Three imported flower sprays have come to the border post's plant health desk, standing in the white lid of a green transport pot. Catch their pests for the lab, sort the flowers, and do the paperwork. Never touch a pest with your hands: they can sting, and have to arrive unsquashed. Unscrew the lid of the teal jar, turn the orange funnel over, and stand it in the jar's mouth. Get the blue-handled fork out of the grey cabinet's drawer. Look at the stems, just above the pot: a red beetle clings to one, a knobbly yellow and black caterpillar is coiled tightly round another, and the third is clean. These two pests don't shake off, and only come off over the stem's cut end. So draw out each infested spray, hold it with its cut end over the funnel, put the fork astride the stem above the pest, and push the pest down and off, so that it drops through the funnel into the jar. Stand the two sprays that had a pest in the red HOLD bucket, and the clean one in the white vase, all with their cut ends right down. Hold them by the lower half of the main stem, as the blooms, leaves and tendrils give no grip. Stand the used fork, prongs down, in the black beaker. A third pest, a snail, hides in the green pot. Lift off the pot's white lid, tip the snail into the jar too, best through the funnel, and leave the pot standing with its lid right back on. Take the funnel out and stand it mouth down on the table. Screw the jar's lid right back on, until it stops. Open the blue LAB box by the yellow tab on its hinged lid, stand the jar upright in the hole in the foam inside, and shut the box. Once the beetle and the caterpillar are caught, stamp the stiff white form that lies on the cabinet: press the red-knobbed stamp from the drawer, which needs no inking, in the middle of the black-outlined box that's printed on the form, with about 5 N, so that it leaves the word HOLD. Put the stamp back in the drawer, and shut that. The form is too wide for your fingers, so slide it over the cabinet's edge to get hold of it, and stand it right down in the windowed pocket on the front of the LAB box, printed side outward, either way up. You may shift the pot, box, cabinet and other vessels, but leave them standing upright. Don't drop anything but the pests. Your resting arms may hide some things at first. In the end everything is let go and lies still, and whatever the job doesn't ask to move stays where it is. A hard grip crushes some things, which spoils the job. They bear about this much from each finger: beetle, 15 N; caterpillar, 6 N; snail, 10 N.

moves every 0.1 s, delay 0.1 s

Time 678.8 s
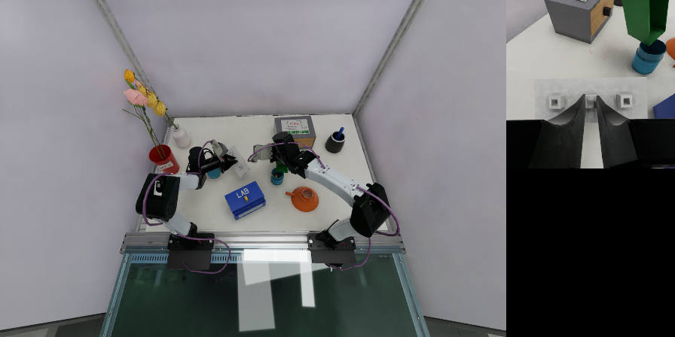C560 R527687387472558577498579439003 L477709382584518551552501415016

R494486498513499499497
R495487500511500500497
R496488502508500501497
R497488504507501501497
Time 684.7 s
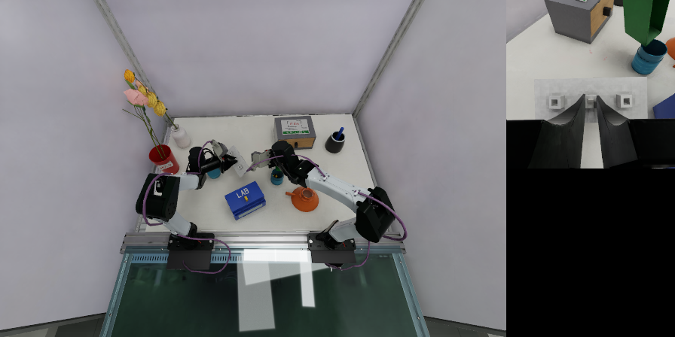C560 R524686384469548582503587450003 L477709382584518551552501415016

R503493491507501498497
R503493491507501498497
R503493491507501498497
R504493493506501499497
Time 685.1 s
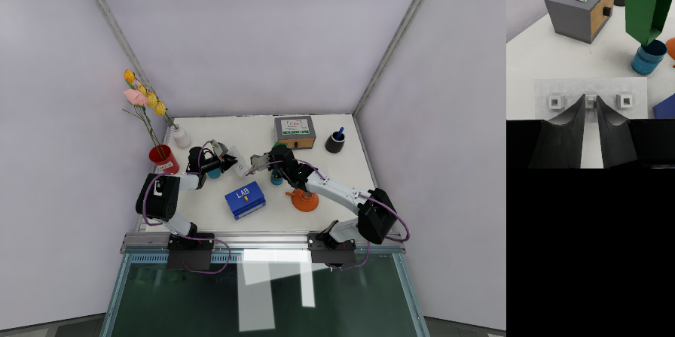C560 R524686382470545584505589454003 L477709382584518551552501415016

R505493495505501499497
R506494496504502500497
R506494496503502500497
R504495497502501501497
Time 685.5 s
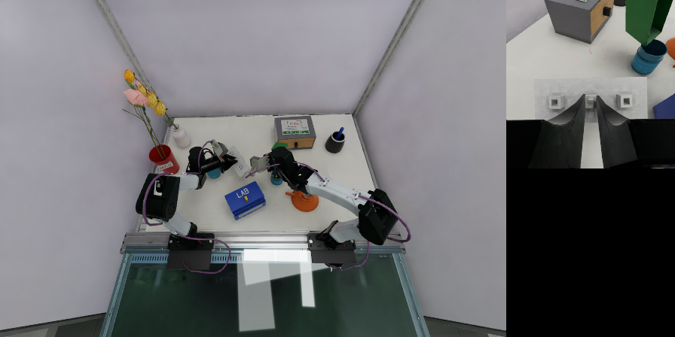C560 R523685381470543585506590457003 L477709382584518551552501415016

R503496498500500502497
R503496498
R503495498
R502496497
R501496497
R501496497
R501495497
R501495497
R501495497
R502496497
R502495497
R502495497
R502496497
R502496497
R502496497
R503494493503501501497
R504491488505501500497
R505491487507501500497
R504492487507501499497
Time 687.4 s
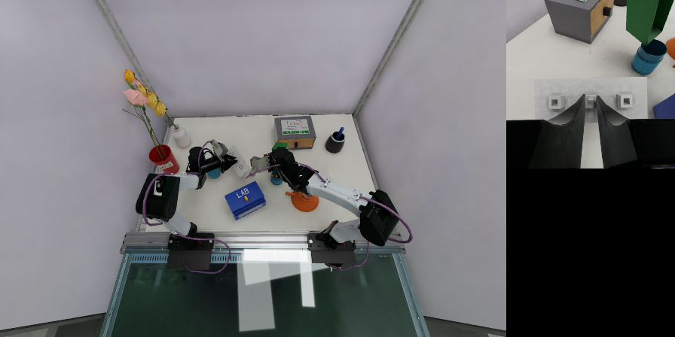C560 R523684380469541586506591458003 L477709382584518551552501415016

R503494491507501498497
R503495493507501498497
R503496493507501497497
R503496492507501497497
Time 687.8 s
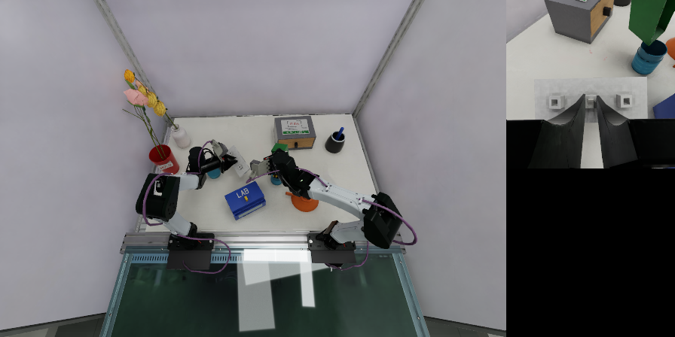C560 R523684377468538587507592462003 L477709382584518551552501415016

R503494492508501498497
R503494492508501498497
R503495492508501498497
R503495492508502498497
